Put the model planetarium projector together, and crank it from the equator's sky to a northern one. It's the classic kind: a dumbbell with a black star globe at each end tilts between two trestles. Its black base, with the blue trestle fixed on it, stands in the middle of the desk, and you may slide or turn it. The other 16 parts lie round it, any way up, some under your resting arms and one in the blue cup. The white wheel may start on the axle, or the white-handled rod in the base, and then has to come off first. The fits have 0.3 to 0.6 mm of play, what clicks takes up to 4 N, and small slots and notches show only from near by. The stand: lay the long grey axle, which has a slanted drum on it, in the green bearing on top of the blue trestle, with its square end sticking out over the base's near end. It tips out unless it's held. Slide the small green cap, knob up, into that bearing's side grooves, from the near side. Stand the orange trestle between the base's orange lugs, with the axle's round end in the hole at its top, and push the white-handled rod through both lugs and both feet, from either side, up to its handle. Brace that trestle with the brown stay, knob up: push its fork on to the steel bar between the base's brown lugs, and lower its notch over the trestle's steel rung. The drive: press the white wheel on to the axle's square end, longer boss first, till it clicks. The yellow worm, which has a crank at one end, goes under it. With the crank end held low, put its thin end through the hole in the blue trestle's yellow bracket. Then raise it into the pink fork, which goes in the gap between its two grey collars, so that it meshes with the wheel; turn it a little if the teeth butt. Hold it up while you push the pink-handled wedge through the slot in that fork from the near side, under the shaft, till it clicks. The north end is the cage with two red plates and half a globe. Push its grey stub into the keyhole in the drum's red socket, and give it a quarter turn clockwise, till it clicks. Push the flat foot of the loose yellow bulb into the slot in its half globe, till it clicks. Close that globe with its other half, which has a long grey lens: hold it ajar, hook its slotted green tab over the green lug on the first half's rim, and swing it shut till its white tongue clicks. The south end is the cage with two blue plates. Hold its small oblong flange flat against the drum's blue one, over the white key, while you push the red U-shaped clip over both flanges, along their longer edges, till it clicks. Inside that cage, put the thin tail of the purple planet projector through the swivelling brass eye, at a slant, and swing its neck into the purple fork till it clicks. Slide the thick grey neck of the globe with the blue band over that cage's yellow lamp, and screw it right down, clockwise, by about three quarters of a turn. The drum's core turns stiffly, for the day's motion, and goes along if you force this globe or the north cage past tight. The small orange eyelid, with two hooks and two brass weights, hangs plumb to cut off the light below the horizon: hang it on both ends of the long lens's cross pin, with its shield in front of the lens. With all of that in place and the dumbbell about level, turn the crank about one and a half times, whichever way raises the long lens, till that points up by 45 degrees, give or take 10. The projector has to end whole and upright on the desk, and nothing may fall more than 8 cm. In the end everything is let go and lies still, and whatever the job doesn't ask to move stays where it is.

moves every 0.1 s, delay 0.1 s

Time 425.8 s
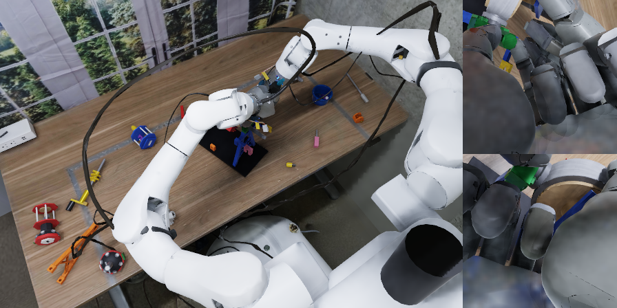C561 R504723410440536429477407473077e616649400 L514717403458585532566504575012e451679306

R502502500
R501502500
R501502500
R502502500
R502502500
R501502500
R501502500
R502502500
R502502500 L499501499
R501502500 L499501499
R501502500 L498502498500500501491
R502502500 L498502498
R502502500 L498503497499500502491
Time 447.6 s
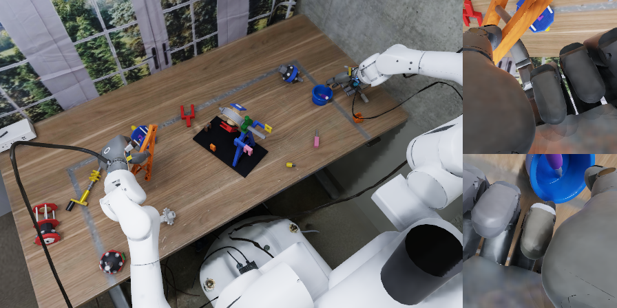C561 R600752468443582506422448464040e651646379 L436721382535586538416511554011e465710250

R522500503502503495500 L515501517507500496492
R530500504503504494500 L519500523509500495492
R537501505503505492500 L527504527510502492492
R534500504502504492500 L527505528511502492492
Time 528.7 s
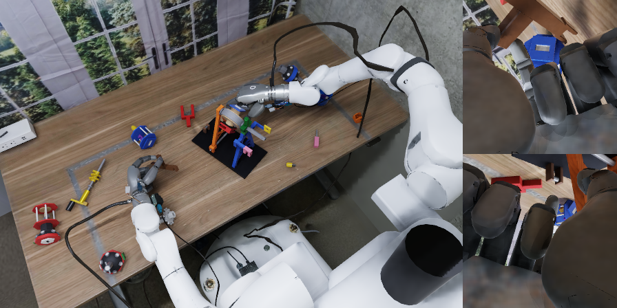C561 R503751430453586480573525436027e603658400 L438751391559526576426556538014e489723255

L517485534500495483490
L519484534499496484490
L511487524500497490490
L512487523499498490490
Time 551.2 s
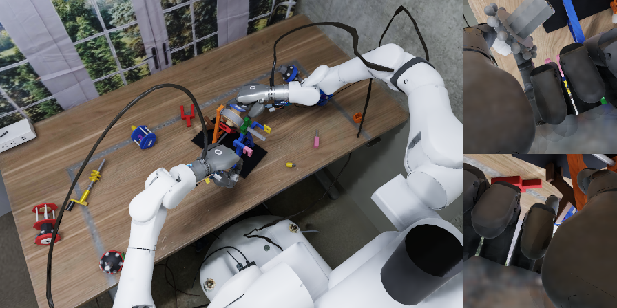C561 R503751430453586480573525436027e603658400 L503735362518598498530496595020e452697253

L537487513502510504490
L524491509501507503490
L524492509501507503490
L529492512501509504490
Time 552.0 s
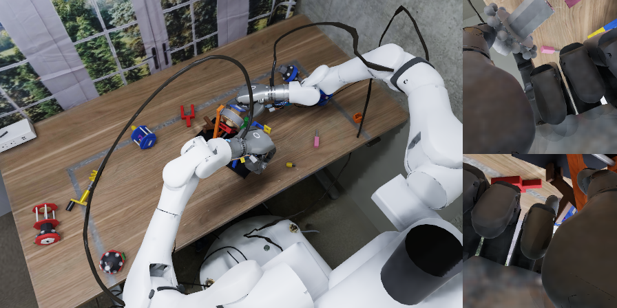C561 R503751430453586480573525436027e603658400 L526729370507600498551499586020e456702278

L534492512502510504490
L523494509501507503490
L517497507500506503490
L516498507500505503490
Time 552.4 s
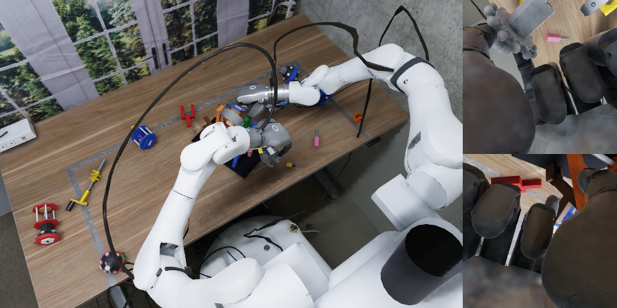C561 R503751430453586480573525436027e603658400 L535726373503600499559499581020e459702288

L516497507501505502490
L513498505501504502490e500491516
L508499504500503502490e497491512
L501500504
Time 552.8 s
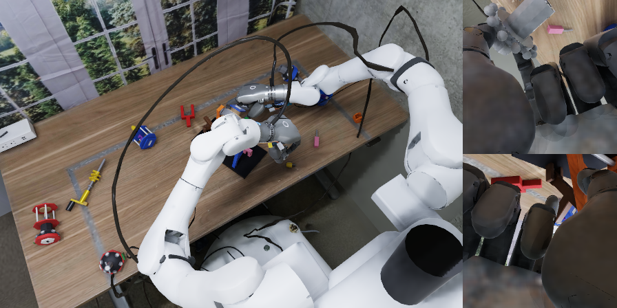C561 R503751430453586480573525436027e603658400 L541725376500600500564501577020e460700295

L497500506
L496500506
L496499506
L496500506
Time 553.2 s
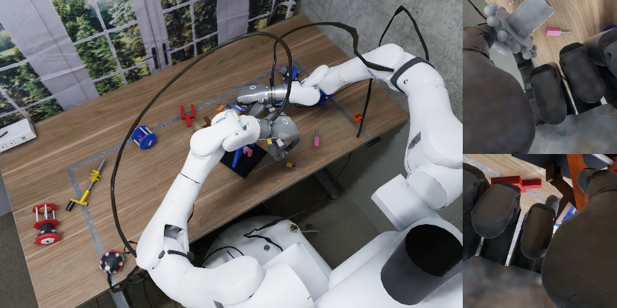C561 R503751430453586480573525436027e603658400 L539725378499600499564501577020e460698297

L497500504500501500490
hold
hold
hold
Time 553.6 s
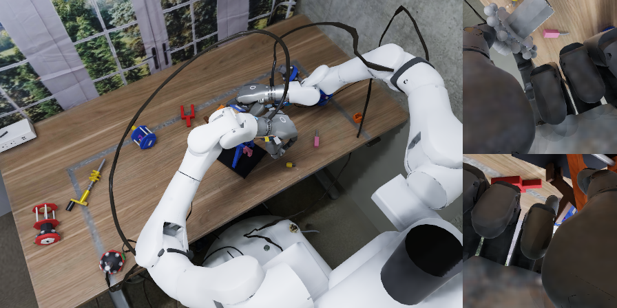C561 R503751430453586480573525436027e603658400 L538725379499600499564501577020e459698297

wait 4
L500500503500495500490
L499500506501489500490
L499500504501490500490
L499500501500495499490
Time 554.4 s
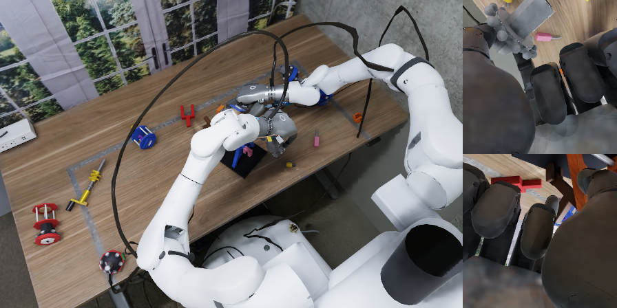C561 R503751430453586480573525436027e603658400 L539725381499600500558501582020e460699296

L497500502
L495500503
L495500503
L496500502
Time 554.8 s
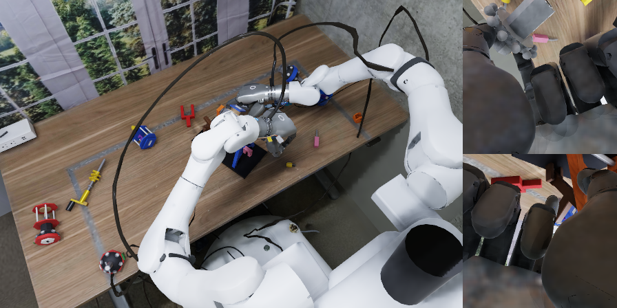C561 R503751430453586480573525436027e603658400 L538725381500600500555500583020e460700295

L497500501
L498499501
Le496496501
hold
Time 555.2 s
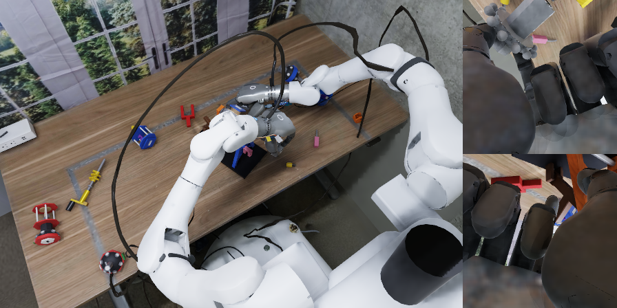C561 R503751430453586480573525436027e603658400 L538725382500600500555500583020e460700295

hold
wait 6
L499500501
L498500502
L498500502
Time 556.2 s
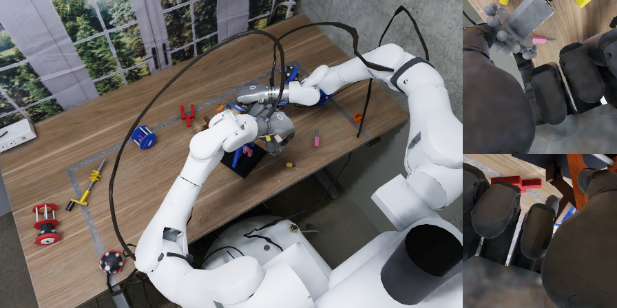C561 R503751430453586480573525436027e603658400 L537725382500600500555500584020e459699295

L498501501
L498501501
L497501502
L496500503
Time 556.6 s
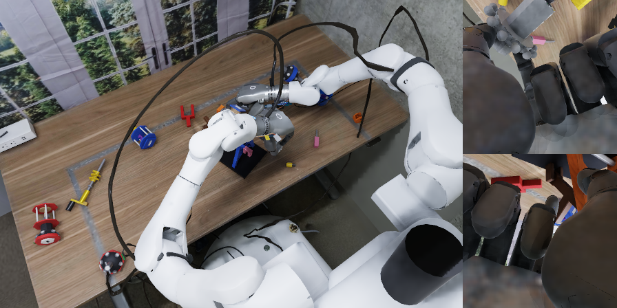C561 R503751430453586480573525436028e603658400 L537725382500600500555500584020e459699295

L495500503
L495500504
L494500505
L500500500
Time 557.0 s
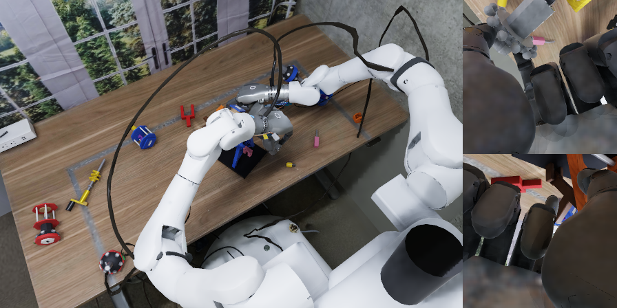C561 R503751430453586480573525436028e603658400 L535725383500600500555500583020e459698296

L500500500
hold
hold
hold
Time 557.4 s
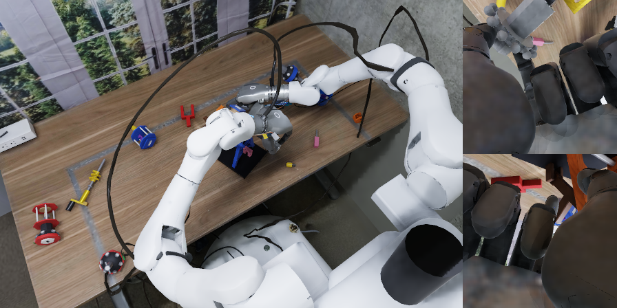C561 R503751430453586480573525436028e603658400 L536725383500600500555500583020e459698296

L497501502
L495501503
L495501503
L496501503
L496501502
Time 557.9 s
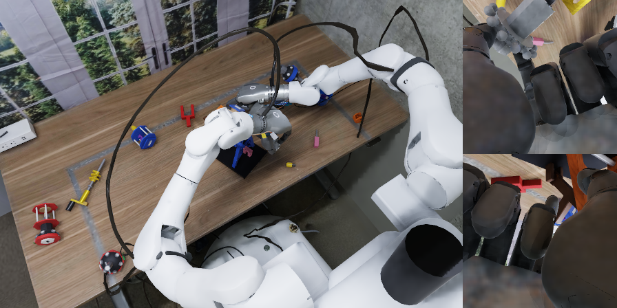C561 R503751430453586480573525436028e603658400 L535725384500600500556500583020e458698296

L496501502
L497501502
L498501501
L498501501
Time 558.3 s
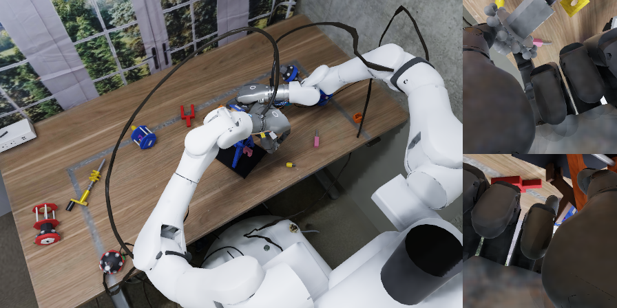C561 R503751430453586480573525436028e603658400 L534725384500600500555500583020e458698296

L498501501
L498501501
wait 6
R503489503498498499500
R506478505495495499500
R506463511492493499500
R505456511489492497500
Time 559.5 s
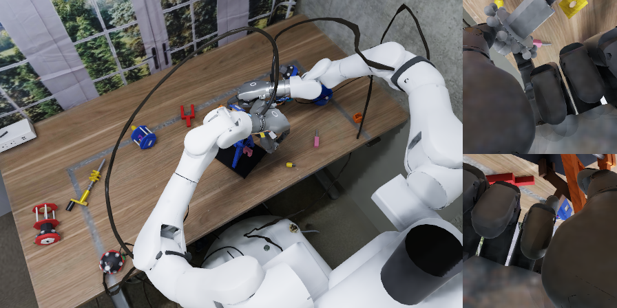C561 R505746430456585472577520439028e602656400 L534725384500600500555500583020e458698296

R491475501491497493500
R480498492494502490500
R481514483496502491505
R487516487498502495505
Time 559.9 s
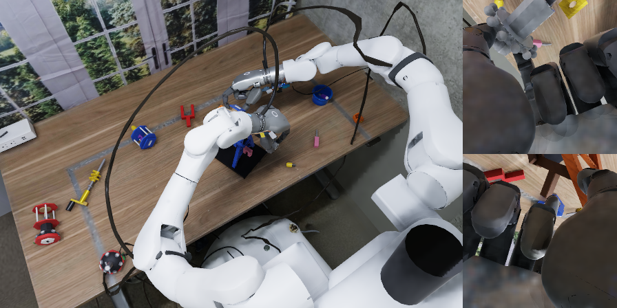C561 R500740429465585460579504439028e599653401 L534725384500600500555500583020e458698296

R494512493499502497500
R495510494
R495510495500501498500
R496508497
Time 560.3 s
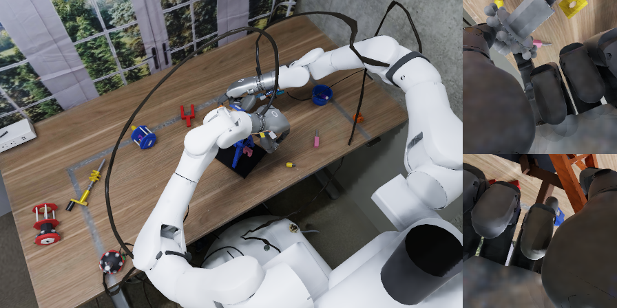C561 R497744426468586460578500438031e597653401 L534725384500600500555500583020e458698296

R498506497
R498507497
R498508497
R498507497
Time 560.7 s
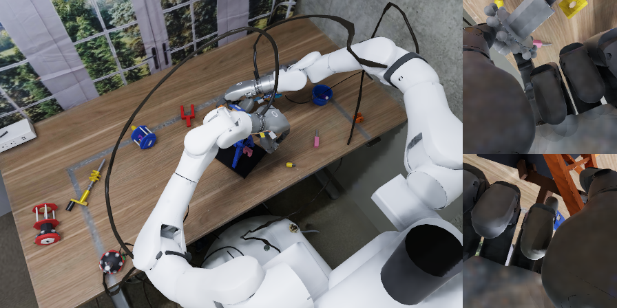C561 R496747424469586460578499437031e596654401 L534725384500600500555500583020e458698296

R498507498
R497507498
R498505499
R499502500500500500467
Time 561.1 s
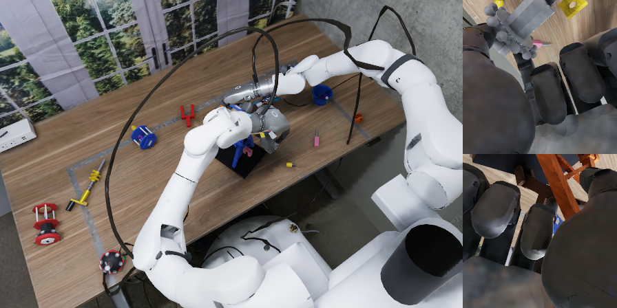C561 R495750423469586460578499437031e595655400 L534725384500600500555500583020e458698296

R500500501500500500467
R500500500500500500492
R500500500500500500492
R500500500500500500492
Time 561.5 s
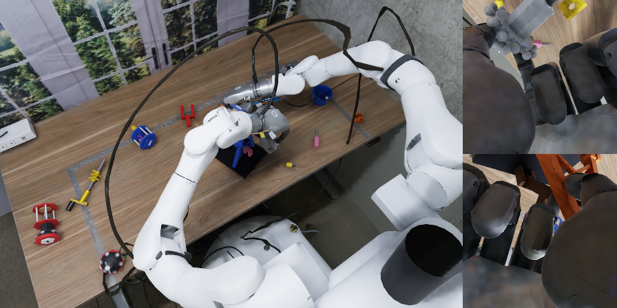C561 R495750424469586460578499437010e594656400 L534725385500600500555500584020e458698296

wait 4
L498500502
L496500503
L494500505
L493500505
L493500506
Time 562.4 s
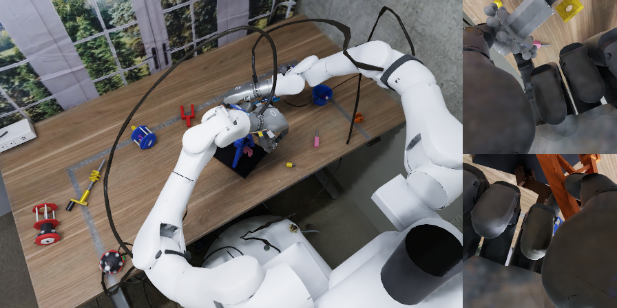C561 R495750423469586460578499437010e594656400 L533725385500600500556500583020e458697296

L492500506
L492500506
L492500506
L491500507
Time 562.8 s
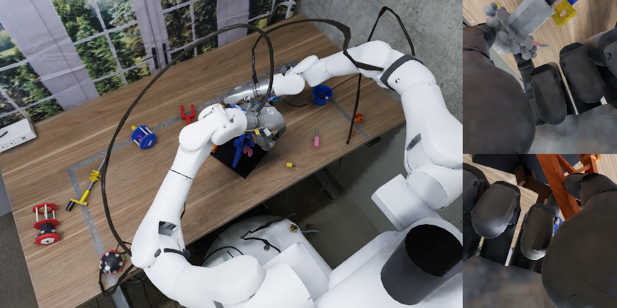C561 R495750423469586460578499437010e594656400 L531725387500600500556500583020e457696297

L490500507
L490500507
L491500507
L491500507
